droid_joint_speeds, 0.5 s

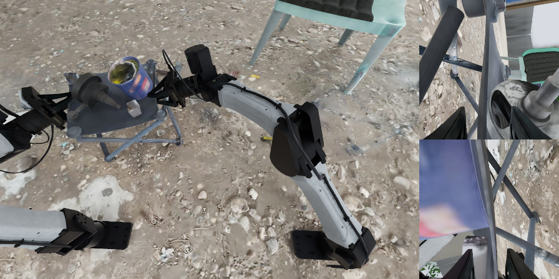R joints 42 152 135 -6 -58 74, 398 199 174, -19 96 -21, -3 -22 -97, 26. L joints 41 99 43 31 72 -58, 379 457 171, 84 -53 -13, 3 -19 98, 36. Camera 54 5 573, 45 2 -90, 4 -100 0

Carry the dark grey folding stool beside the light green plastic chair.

[0.01, -0.01, -0.02, 0.02, 0.02, 0.01, 0.73, -0.01, 0.00, -0.01, 0.02, -0.01, -0.01, 0.63]
